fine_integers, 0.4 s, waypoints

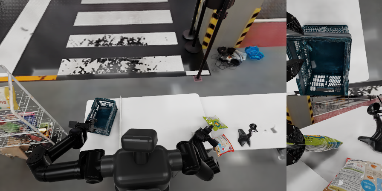R 375 -643 104, 49 -68 -55, -32 45 -83, 2. L 423 361 235, 46 -10 -88, 85 -23 47, 50. Camera -190 -1 1524, 56 -4 -83, -8 -100 -1
37502,-64327,10400,-7835,24127,-12978,161,42278,36091,23509,21650,16689,4408,5042

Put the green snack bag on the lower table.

37119,-64096,8200,-7791,24196,-12910,0,42246,36059,23534,21730,16727,4445,5066
